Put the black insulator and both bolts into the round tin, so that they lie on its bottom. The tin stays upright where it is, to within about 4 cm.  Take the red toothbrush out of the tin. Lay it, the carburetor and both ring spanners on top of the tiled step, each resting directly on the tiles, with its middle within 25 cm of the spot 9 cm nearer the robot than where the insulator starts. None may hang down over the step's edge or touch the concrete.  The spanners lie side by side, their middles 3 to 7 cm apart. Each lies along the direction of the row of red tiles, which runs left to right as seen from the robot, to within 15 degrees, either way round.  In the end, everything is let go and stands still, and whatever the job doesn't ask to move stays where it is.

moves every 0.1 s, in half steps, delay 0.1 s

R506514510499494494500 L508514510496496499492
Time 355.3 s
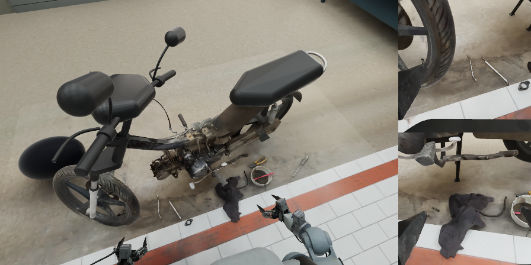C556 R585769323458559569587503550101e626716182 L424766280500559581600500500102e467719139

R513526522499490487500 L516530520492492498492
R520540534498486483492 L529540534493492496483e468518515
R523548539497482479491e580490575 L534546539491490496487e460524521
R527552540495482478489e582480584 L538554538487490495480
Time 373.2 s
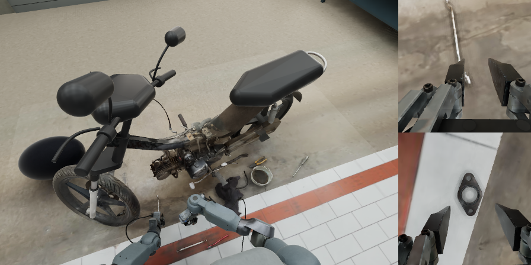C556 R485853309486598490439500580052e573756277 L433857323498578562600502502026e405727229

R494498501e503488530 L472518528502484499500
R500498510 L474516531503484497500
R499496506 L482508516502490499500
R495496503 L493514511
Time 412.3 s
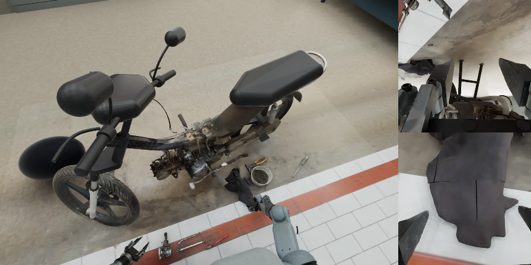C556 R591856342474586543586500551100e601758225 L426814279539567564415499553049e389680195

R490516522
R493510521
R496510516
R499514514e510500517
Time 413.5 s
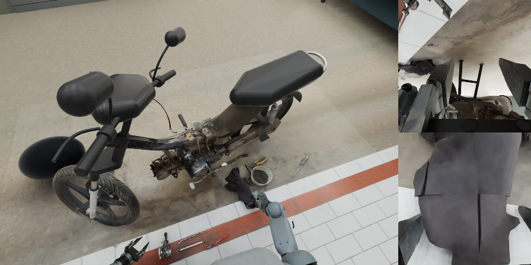C556 R589861347474586543586500551093e603759231 L426814279539567564415499553049e389680195

R500498492500500500481
R499502494498500500485
R498504493498500501491
R496506491498498501493
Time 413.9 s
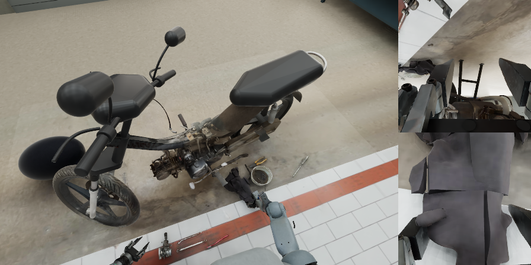C556 R590860347475586544586499551080e604758231 L426814279539567564415499553049e389680195

R496506491498498501494
R496506491498500501495
R494508490
R494508490498500501507
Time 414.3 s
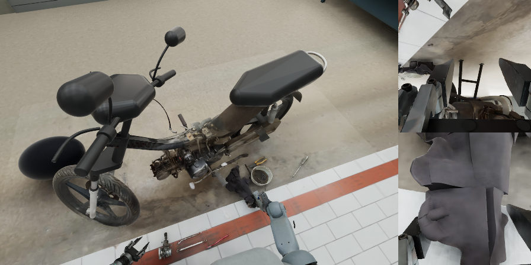C556 R590860347475586544586499551077e605758231 L426814279539567564415499553049e389680195

R494508490
R496506491
R496506491
R496506491
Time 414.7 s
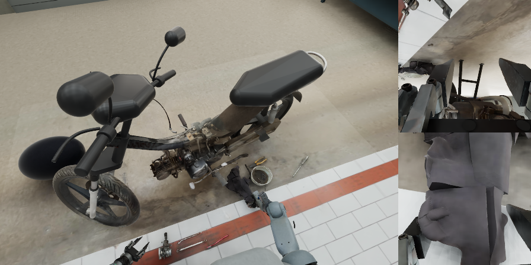C556 R590860347475586544586499551077e605758231 L426814279539567564415499553049e389680195

R496506491
R496506491
R496506491
R496506491
R496506491
R496506491
R496506491
R496506491
R496500493
R498494493
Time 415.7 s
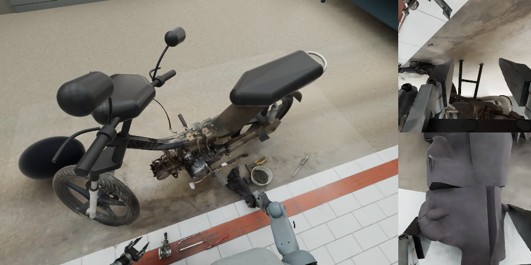C556 R590860347475586544586499551077e605758231 L426814279539567564415499553049e389680195

R498486493
R497480495
R488484489500508500500
R478488482502512499500
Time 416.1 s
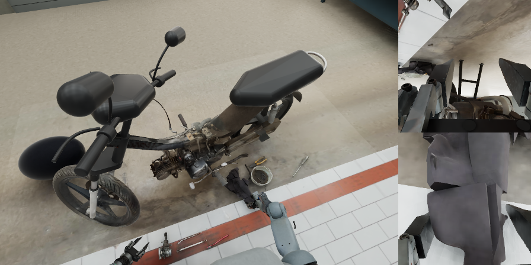C556 R588858344475587543587500550075e604758228 L426814279539567564415499553049e389680195

R470490478502514499500e481498460
R475490477502514499500e484496463
R471490476502512499500
R468492478502512500500
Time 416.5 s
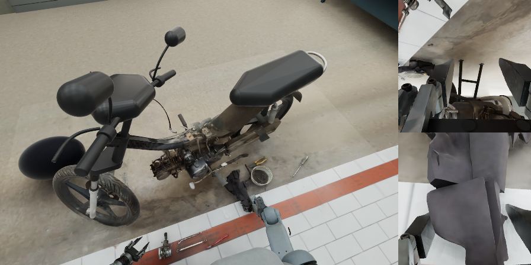C556 R581858338480587545591500541075e599758220 L426814279539567564415499553049e389680195

R468492480502514500500
R472492481502514499500e486494472
R471492483502514499500e496492474
R469492482500512498500
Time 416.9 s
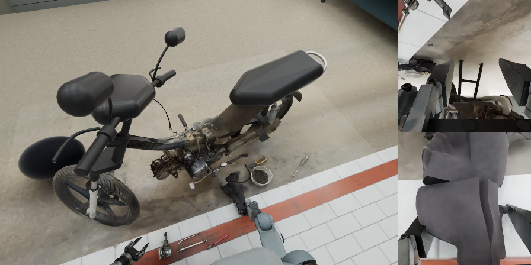C556 R574858332484587547595500531075e592757213 L426814279539567564415499553049e389680195

R465492483500512498500
R465492485502514499500e484494480
R468492486502514500500e494494482
R468494486502510499500
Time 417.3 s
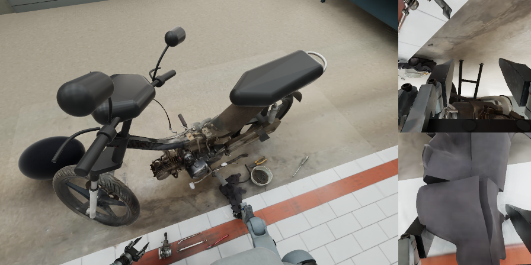C556 R566858327489587548598500522075e587756209 L426814279539567564415499553049e389680195

R467494490502512499500
R471494491502510500500e494498492
R484494498502508500500e518498500
R492496500
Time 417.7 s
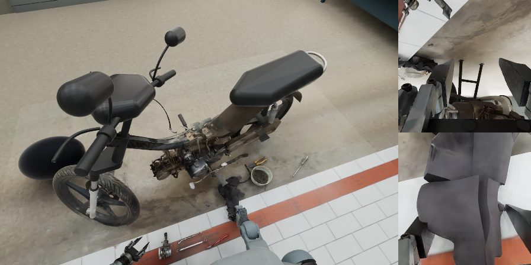C556 R560858324492587549599501514075e584755206 L426814279539567564415499553049e389680195

R491498502503504497500
R494500501502506499500
R494500501e529500509
Re548502516
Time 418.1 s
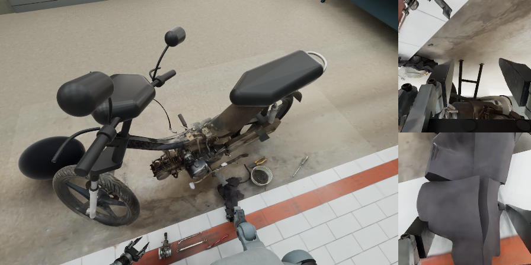C556 R557858323493587550599502511075e585755206 L426814279539567564415499553049e389680195

R507502506
R506506508
R508508510e532504520
R508504510e543502525
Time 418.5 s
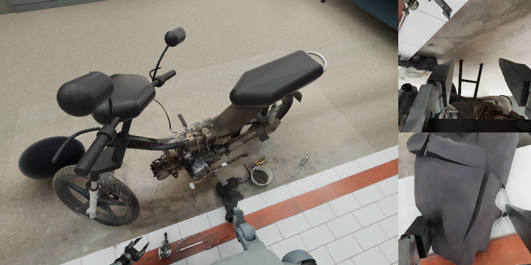C556 R556860322493587549599501511075e590755208 L426814279539567564415499553049e389680195

R508500510
R508496508
R508496508
R508496508
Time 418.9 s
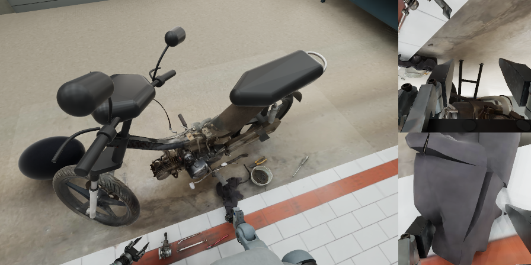C556 R557861322493587550599501512075e594755210 L426814279539567564415499553049e389680195

R508496508
R508496508
R506496508
R505498505
R503498505
hold
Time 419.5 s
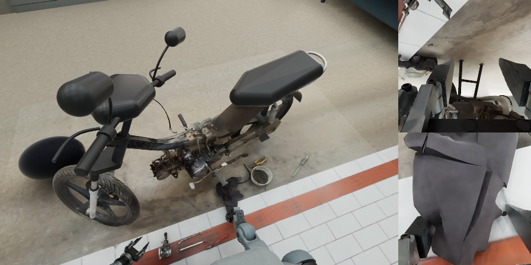C556 R557860323494586550599500512075e594755210 L426814279539567564415499553049e389680195

hold
hold
hold
hold
R500500500500502500514
